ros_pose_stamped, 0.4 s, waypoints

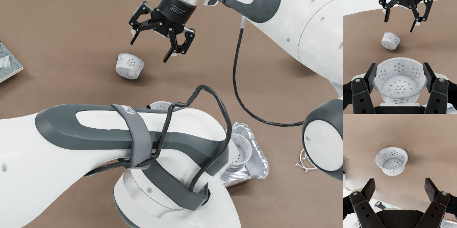R 594 26 91, -33 44 -83, -22 -90 -38, 87. L 396 -21 158, 85 22 -48, 13 -97 -22, 68. Camera 2 -2 867, 48 -4 -88, 4 -100 7
right_pose: {position: {x: 0.5939, y: 0.0258, z: 0.0915}, orientation: {x: -0.955, y: 0.074, z: 0.191, w: 0.215}}
right_gripper: {position: 0.0874}
left_pose: {position: {x: 0.3957, y: -0.0208, z: 0.1581}, orientation: {x: -0.860, y: -0.003, z: -0.494, w: 0.127}}
left_gripper: {position: 0.0682}

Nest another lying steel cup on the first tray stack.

right_pose: {position: {x: 0.6044, y: 0.0455, z: 0.0797}, orientation: {x: -0.961, y: 0.050, z: 0.166, w: 0.215}}
left_pose: {position: {x: 0.3529, y: -0.0649, z: 0.1578}, orientation: {x: -0.792, y: 0.075, z: -0.567, w: 0.215}}
left_gripper: {position: 0.0275}
